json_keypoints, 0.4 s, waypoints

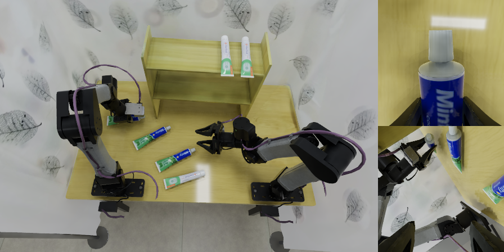R 184 0 134, 19 94 -30, -54 -15 -83, 49. L 317 310 37, 12 -27 -96, -99 -8 -10, 34. Camera -177 41 924, 46 0 -89, 3 -100 1
{"right": {"points": [161.5, -112.4, 169.5, 203.0, 5.2, 162.3, 165.5, -5.5, 105.1]}, "left": {"points": [302.3, 341.5, 151.9, 290.3, 307.4, 34.3, 343.6, 311.9, 39.9]}}

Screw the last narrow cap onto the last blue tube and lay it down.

{"right": {"points": [161.6, -112.8, 168.6, 203.3, 4.8, 161.0, 165.4, -6.4, 103.1]}, "left": {"points": [290.2, 343.4, 137.4, 274.9, 314.4, 20.8, 307.8, 317.2, 20.5]}}
